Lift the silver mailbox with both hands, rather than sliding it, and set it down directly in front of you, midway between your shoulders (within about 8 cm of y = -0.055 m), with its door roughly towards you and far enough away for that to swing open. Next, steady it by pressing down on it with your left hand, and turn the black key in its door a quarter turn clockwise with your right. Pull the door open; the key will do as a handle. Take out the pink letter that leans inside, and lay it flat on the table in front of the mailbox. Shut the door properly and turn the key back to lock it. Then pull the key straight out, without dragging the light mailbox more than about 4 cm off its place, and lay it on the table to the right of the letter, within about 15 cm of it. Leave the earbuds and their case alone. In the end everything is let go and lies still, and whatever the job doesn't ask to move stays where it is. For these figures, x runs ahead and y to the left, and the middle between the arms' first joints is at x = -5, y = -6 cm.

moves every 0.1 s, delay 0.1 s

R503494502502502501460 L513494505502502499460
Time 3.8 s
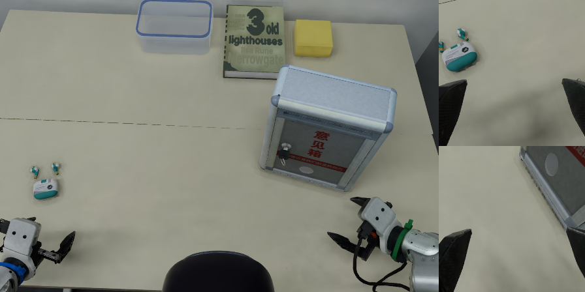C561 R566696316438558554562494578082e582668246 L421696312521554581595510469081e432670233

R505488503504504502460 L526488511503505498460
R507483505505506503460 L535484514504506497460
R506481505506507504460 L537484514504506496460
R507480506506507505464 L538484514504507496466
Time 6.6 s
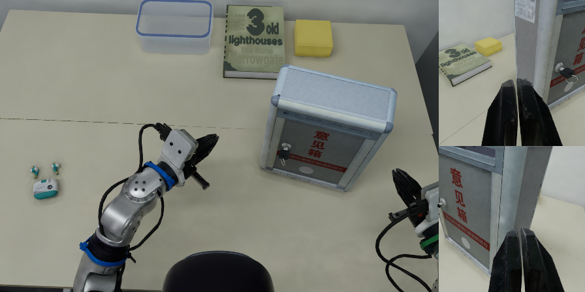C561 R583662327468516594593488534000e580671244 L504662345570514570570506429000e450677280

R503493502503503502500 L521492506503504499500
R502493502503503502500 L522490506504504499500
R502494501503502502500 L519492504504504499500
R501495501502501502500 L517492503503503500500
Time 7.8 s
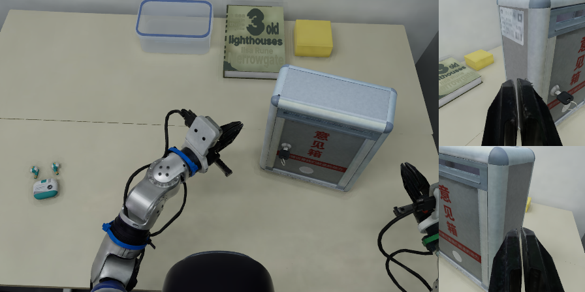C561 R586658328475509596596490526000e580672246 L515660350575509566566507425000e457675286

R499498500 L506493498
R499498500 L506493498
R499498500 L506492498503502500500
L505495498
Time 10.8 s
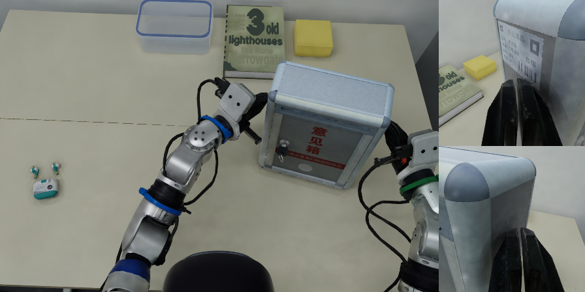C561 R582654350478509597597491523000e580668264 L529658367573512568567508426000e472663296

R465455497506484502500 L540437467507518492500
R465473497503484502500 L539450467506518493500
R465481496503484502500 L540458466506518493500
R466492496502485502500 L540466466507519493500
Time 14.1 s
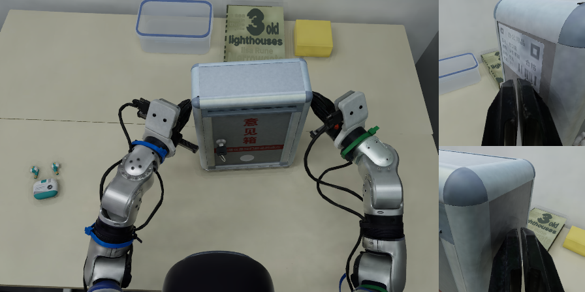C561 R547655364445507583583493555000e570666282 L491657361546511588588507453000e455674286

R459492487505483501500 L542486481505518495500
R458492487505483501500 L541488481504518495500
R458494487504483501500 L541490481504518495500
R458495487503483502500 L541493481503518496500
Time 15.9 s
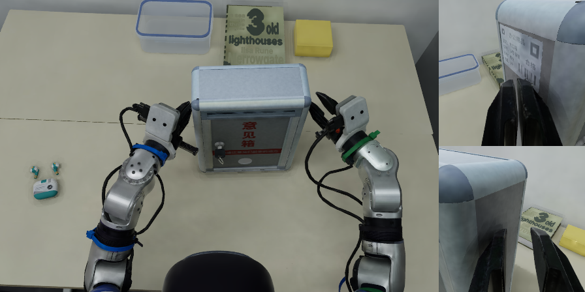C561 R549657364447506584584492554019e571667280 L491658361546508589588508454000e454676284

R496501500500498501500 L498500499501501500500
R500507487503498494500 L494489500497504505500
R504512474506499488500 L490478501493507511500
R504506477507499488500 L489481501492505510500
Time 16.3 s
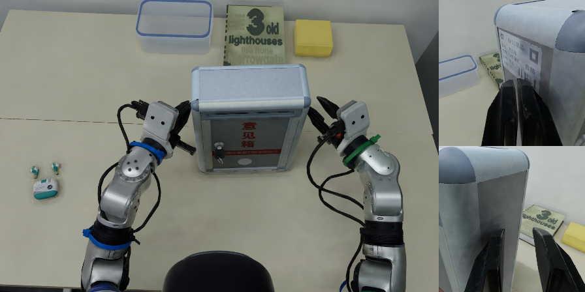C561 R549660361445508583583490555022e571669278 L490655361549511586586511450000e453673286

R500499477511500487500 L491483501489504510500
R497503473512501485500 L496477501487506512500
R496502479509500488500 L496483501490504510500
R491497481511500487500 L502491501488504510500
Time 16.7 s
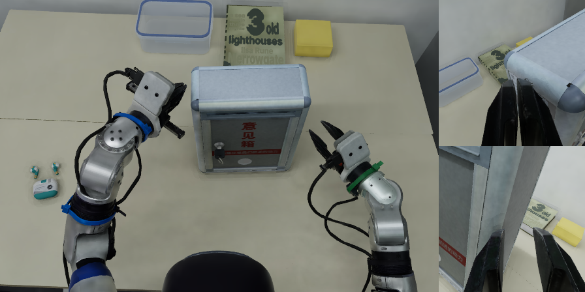C561 R551665351447510584580473553022e575673267 L489643362553525581579519442000e450657293

R489502479512501484500 L509485502488505512500
R484507478512502481500 L519484505489504513500
R479504482513501480500 L525499507489502511500
R482502489509500486500 L518508507491500507500
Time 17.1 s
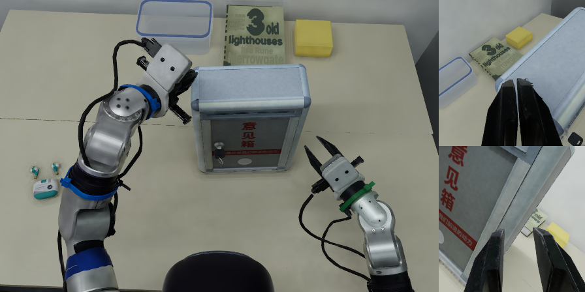C561 R548667345450509586575456548022e576675259 L494635362556538574572523434000e453642297

R478505492509500486500 L517511507494500505500
R474507494510501484500 L521512508496500504500
R467510493511502480500 L520515506498500503500
R465511494511502479500 L509518506
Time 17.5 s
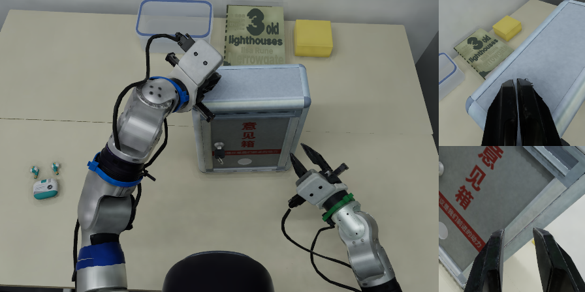C561 R540668341453508588564435540022e576676257 L506640363555549568567522429000e462637300

R464511495511502480500 L501519505
R464511496512502480500 L500518502
R465511495512503480500 L497524500
R465511495512503479500 L496530500496498501500
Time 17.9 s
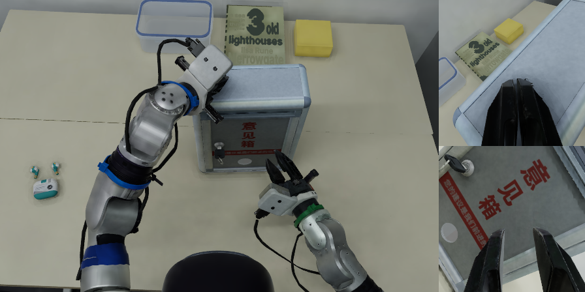C561 R529672340457508590550419531022e574677259 L508642365555546570568525431000e463640300

R465510494512502479500 L496530499493498502500
R465509494512502479500 L494528499491498502500
R467509494511502481500 L494529498490498502500
R471508495510502483500 L494529498490498502500
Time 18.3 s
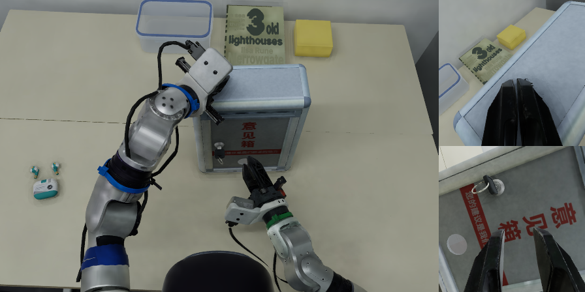C561 R516675339461505592526405517022e567681266 L508642365555541572568528432000e462643300

R476506495508501486500 L494528498490498502500
R485503496506501491500 L494529498490498502500
R487501497505500493500 L494529498490498502500
R486500497505500494500 L495529498490498502500
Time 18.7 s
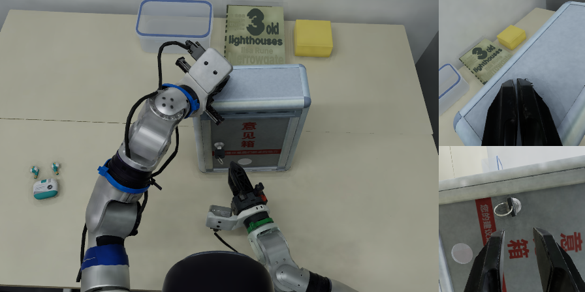C561 R510679338464505593512401510022e562682269 L508642365556541572568528432000e462643300

R485498497506500494500 L495529498490498502500
R487498497506500494500 L494529499490498502500
R488498497505500495500 L494529499490498502500
R487498497505500495500 L494529498490498502500
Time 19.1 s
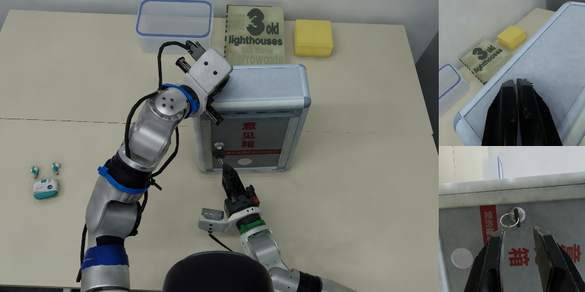C561 R506680337465504593505400506022e559683270 L508642365556541573568529432000e462643300

R488498497505500495500 L494529498489498502500
R489496497505499496500 L494529498489498502500
R492496497504499498500 L494529498489497502500
R493495497503499500500 L494529498490497503500
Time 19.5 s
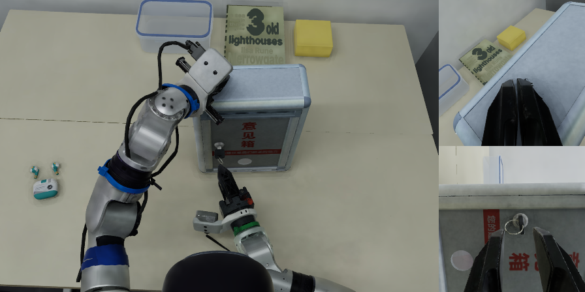C561 R505681337466504594499400504022e558683271 L508642365556541572568528432000e462643300

R494494497 L493528498490497503500
R494493497 L493529498490498503500
R494494497 L494529498489498502500
R494494497 L494529498489498502500
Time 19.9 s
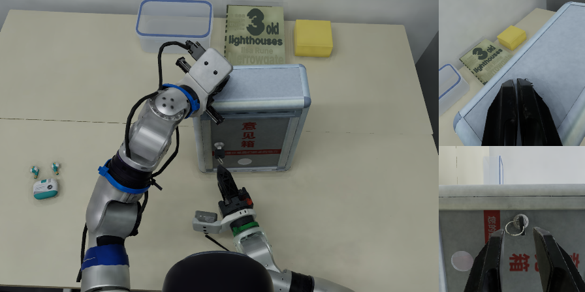C561 R504681337466503594499400503022e557684271 L508642365555541573568528432000e462643300

R495495498 L494529498490498502500
R497496499 L495529498490498502500
R498498499 L495529498490498502500
L493529498489498502500
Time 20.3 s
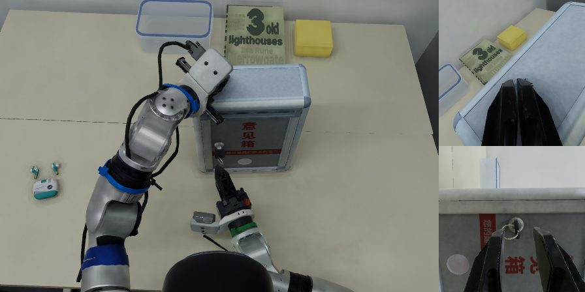C561 R503680337465502594499400501022e557684271 L509642365555540573568529432000e462643300

L493529498489498502500
L494529498489498502500
L494529498490498502500
R499500508500502500500 L494529498490498503500
R498500516500503500500 L494529498490498503500
R500502516499503499500 L494529498489498502500
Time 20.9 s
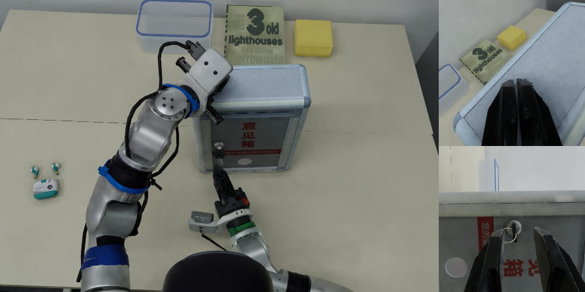C561 R502679338465500594500400500022e556684272 L509642365556540573568528432000e462643300

R504504515498502500500 L494529498489498502500
R504503514 L494529498489498502500
R504502514 L494529498490498503500
R503502510 L494529498490498503500
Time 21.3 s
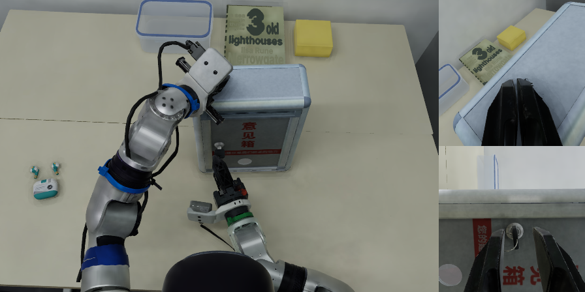C561 R502679342467501594499400501022e554683274 L509642365556541572568528432000e462643300

R503502508 L494529498490498503500
R504501509 L494529498490498502500
R504500510 L495529498490498502500
R504500511 L494529498490498502500
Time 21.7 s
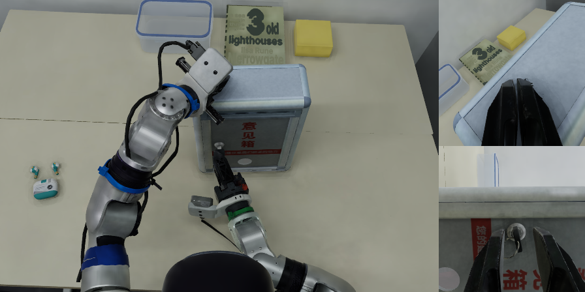C561 R503679345467501594499400501022e554682276 L509642365556541573568528432000e462643300

R504501510 L494529498489498503500
R503501507 L494529498489498503500
R502501504 L494529498489498502500
R502500503 L494529498490498502500
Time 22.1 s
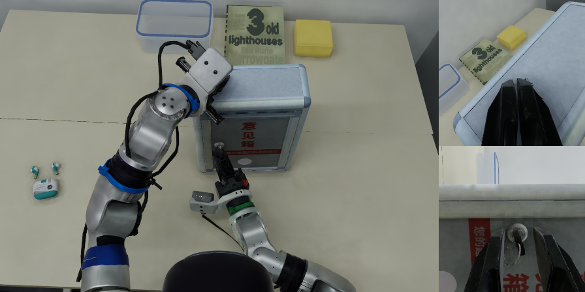C561 R503680347467501594499400501022e554682276 L509642365556541572568528432000e463643300

R502499503 L494529498490498502500
R503499502 L494529498490498502500
R503500502 L494529498490498502500
R502500502 L494529498490498502500
L494529498490498502500
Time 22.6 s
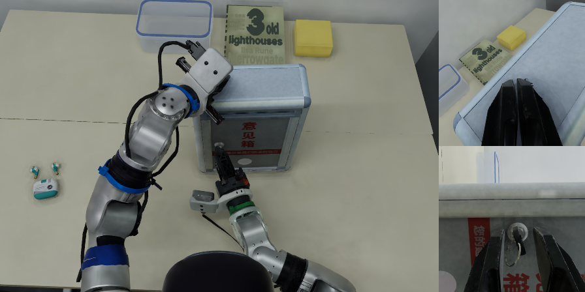C561 R503680347467502594500400502022e554682277 L509642365556541572568529432000e462643300

L494529498489498502500
L494529498489498502500
L494529498489498502500
R500500500500501499478 L494529498490498502500
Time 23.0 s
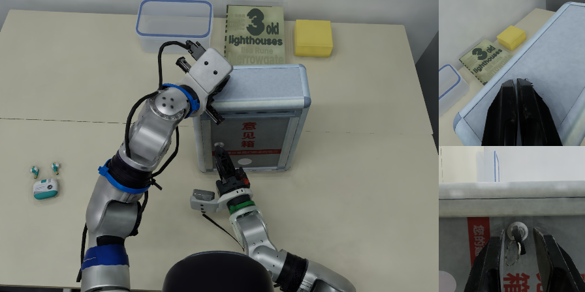C561 R503680348467502594500400502022e554682277 L509642365556541572568529432000e462643300

R500500500500501500478 L494529498490498502500
R500500500501501499491 L494529498490498502500
L494529498489497503500
L494529498489497503500
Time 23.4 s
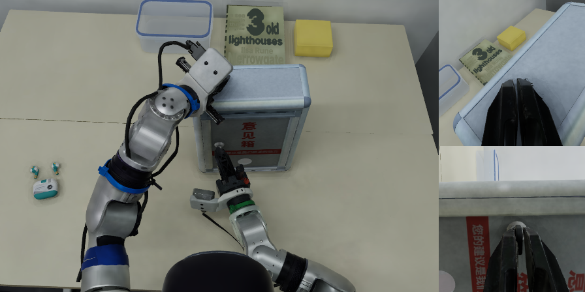C561 R504679348468501595500400501005e554682277 L509642365556540573568529432000e462643300

L493529498489497503500
L494529498490498502500
L494529498490498502500
L494528498490498502500
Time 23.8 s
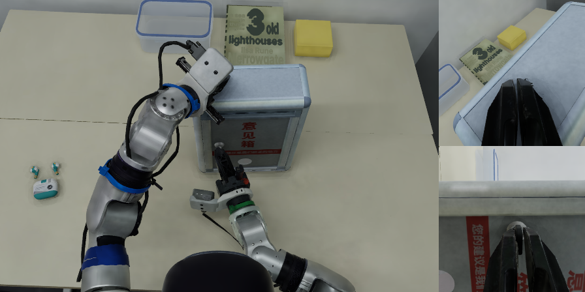C561 R504679348468501595499400501005e553682277 L509642365555541573568529432000e463643300

L494529498489498502500
L494529498489498502500
L494529498489498502500
L494529498490498502500
L494529498490498502500
R500500500499500508496 L494529498490498502500
R500500500499499517496 L494529498489498502500
R500499501499499523496 L494529498489498502500
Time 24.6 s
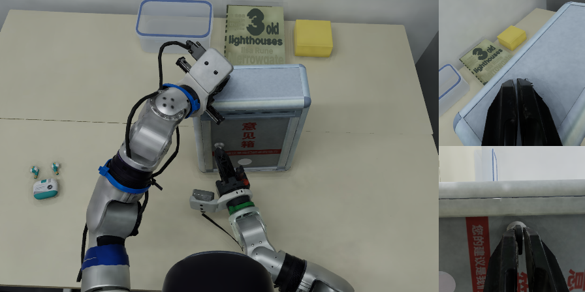C561 R504679348469499595504400500005e553683276 L509642365555541573568529432000e463643300

R500499501499499524496 L494529498489498502500
R500499501498500524496 L494529498490498502500
R500499501498500524496 L494529498490498502500
R501499501499500524496 L494529498490498502500
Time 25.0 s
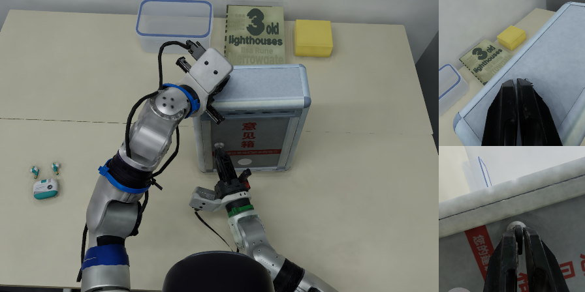C561 R504679348470492595528404501005e550685272 L509642365556541573568528432000e463643300

R501499500499499524496 L494529498489498502500
R501499500499499524496 L494529498489498502500
R501499500499499525496 L494529498489498502500
R500500501499500525496 L494529498490498503500
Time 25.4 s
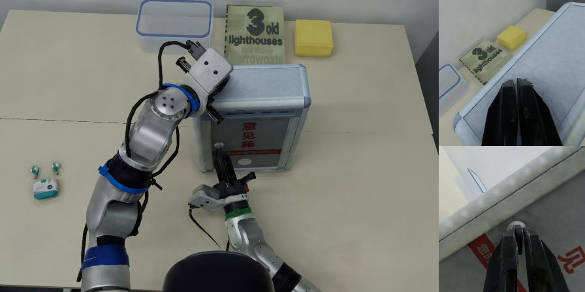C561 R504679348473483595556417501005e547687269 L509642365556541573568528432000e463643300

R501500500499500525496 L494529498490498503500
R501500500499500525496 L494529498490498502500
R501500500499499525496 L494529498490498502500
R501500500499499525496 L494529498490498502500
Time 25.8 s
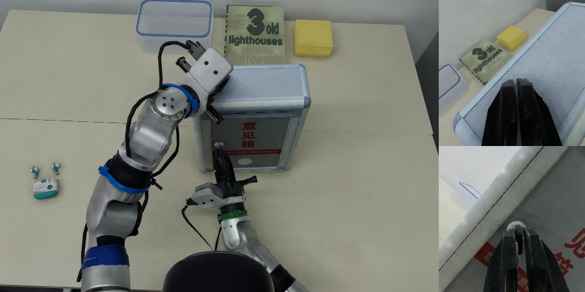C561 R504679348480477595577436501005e543688267 L509642365556540573568528432000e463643300

R500500499499499525496 L493529498489498502500
R500500499499500517496e495500501 L493529498489498503500e500506500
R500500499499499517496 L494529498489498503500
R500501499499499512496e499499503 L494529497489498502500e499506500
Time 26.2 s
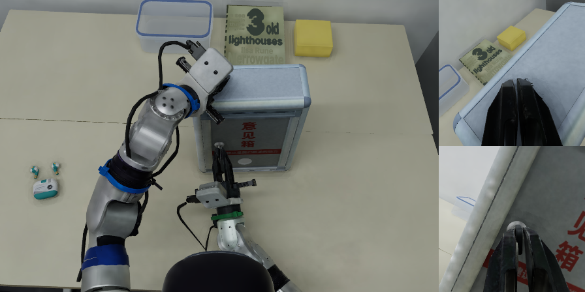C561 R504679348485472595590456501005e540688267 L509642365556541572567529432000e463643300

R500500499499500516496 L493529498489497502500
R500500500498500511496e499499503 L494529498489497502500e499506500
R500500500499500508496e502498504 L494529497490498502500e499506500
R499500499499499512496 L494529497490498502500
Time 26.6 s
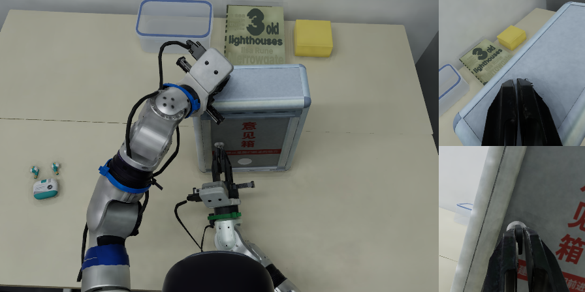C561 R504679348489471595595468501005e539688268 L509642365555541573568529432000e463643300

R500500499499500511496e499498504 L494529497490498502500e499506500
R500500499499500516496 L493529498489498502500
R500500499499500511496e498498504 L493529498489498503500e500506500
R500500499499500516496 L493529498489498503500
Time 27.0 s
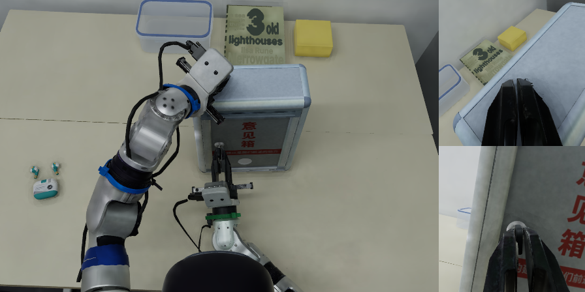C561 R504679348493470595598480501005e539688269 L509642365555540573568529432000e463643300

R500500499499500512496e497498504 L493529498489498503500e500506500
R500500500499500508496e500498505 L494529497489498502500e499506500
R500500499499499512496 L494529497489498502500
R500500499499499511496 L494529497489498502500
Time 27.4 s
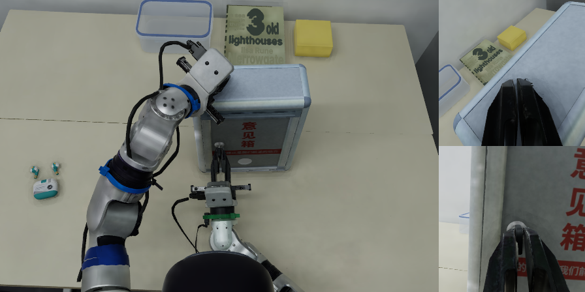C561 R504679348496470595600491501005e538687270 L509642365555541573568529432000e463643300

R500500498500499508496 L493529498489498502500
R502500488499491503496 L493529497489498502500
R504500478499482502496 L493529497489498502500
R505499472498477503496 L494529497489498502500
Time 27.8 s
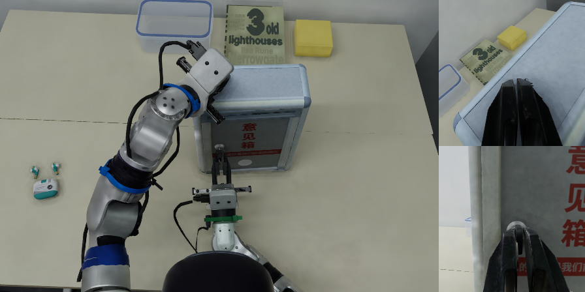C561 R505679347494469595600497505005e539687270 L509642365555540573568529432000e463643300

R508499472498477504496 L493529498489498502500
R510498473498476504496 L493529498489498502500
R512498473497476504496 L494529498489498502500
R514499475497476504496 L494529497489498502500
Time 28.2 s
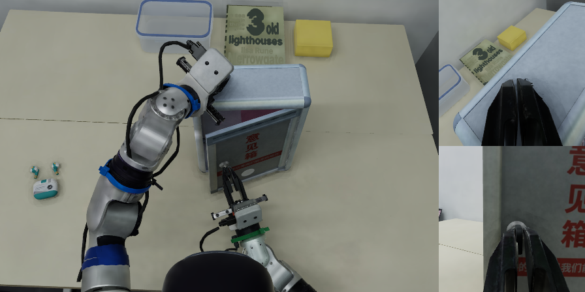C561 R508678335463470588593496537005e556688261 L509642365555541573568529432000e463643300

R516499476497476504496 L493529497489498502500
R519498477497476504496 L494529497489498502500
R521499478497477504496 L493529498489498502500
R523498480497477504496 L493529498489498502500
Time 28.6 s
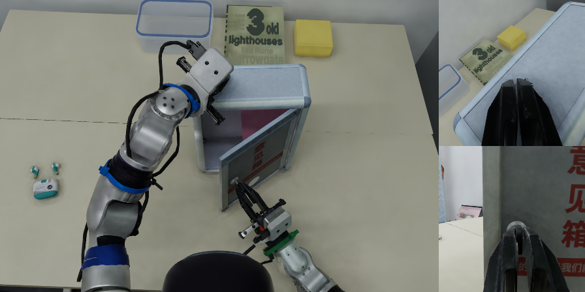C561 R514678327439472574578497563005e568682258 L509642365556541573568529432000e463643300

R524499482497476504496 L494529497489498502500
R526499484498476504496 L493529497489498502500
R527499486498476503496 L493529498489498502500
R519499491498485502496 L493529498490498502500
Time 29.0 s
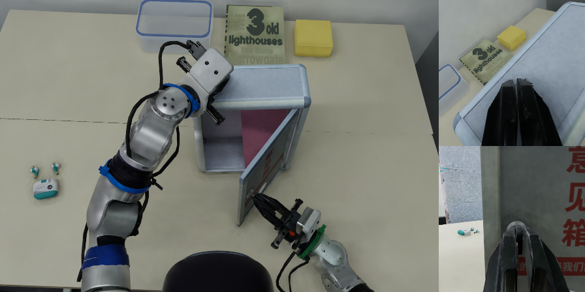C561 R521678321422472556558500581005e575676258 L509642365556541573568529432000e463643300

R519499493498487502496 L493529497489498502500
R519499494499487502496 L494529497489498502500
R521499494499486501496 L493529498489498502500
R515499497499491501496 L493529498489498502500
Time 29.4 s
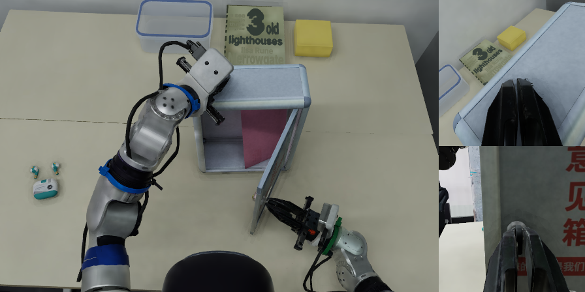C561 R527678318412471538539501592005e577673261 L509642365556540573568529432000e463643300

R513499498499493501496 L493529498489498502500
R513499498499493501496 L493529498489498502500
R513499499499493501496 L493529498489498502500
R513499499499494501496 L493529498489497502500
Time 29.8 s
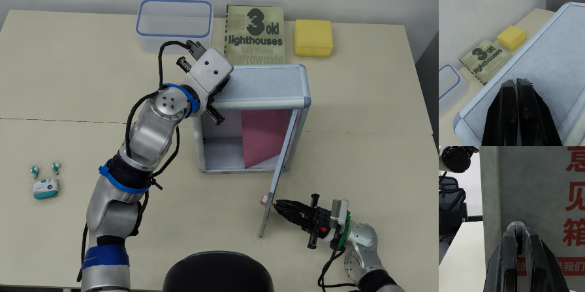C561 R531678317408471528529502596005e577673263 L509642365556541572568529432000e463643300

R512499499499494501496 L493529497490497502500
R513499499499494501496 L493529497490498502500
R511499500499495501496 L494529497489498502500
R509499500 L493529498488498502500
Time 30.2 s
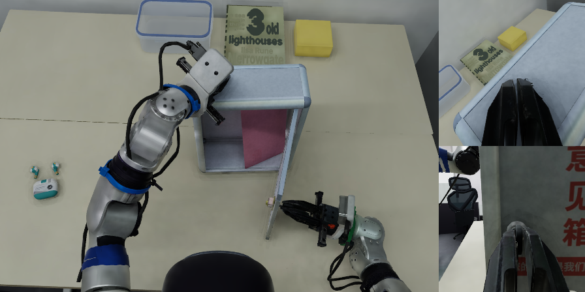C561 R534678316407471521521502598005e576672265 L509642365555540573568529433000e463643300

R506499501 L493529498489498502500
R505499501 L493529498489498502500
R504499501 L493529498489498502500
R504499501 L494529498489498502500
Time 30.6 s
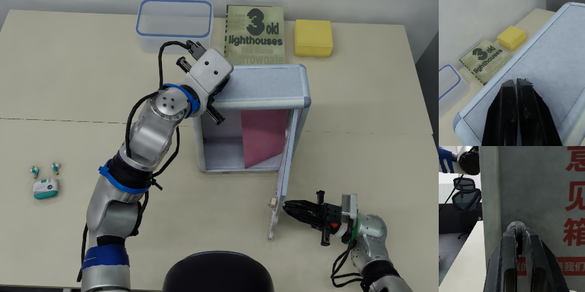C561 R535678316406471518518503598005e576672266 L509642365556540573568529432000e463643300

R504499501 L493529498489498502500
R503499501 L493529498489498503500
R502499501 L493529498490498503500
L493529498490498503500
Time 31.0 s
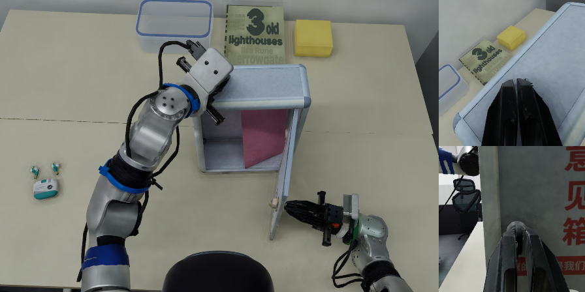C561 R535678316406470518518503598005e576672266 L509642365556541572568528432000e463643300

L494529497490498502500
L493529498489497502500
L492510494490497501540
L490492489490498501540
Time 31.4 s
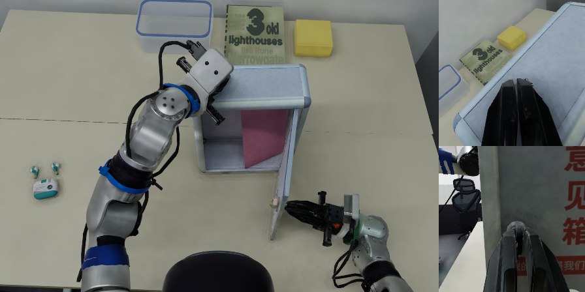C561 R535678316406470518518503598005e576672266 L508642365555541573568529433005e462643300

L492488479495500496539
L492484475503499491519
L495483467511500486506
L495485463514500483500
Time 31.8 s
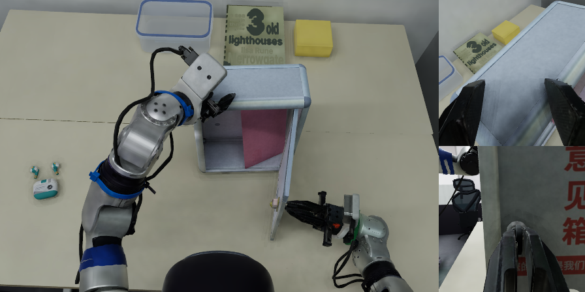C561 R536678316406470518518503598005e576672266 L506640358557542571569522431049e461645299

L497496463514500483500
L497503467513499484500
L497515476509498488500
L500524484506498490500
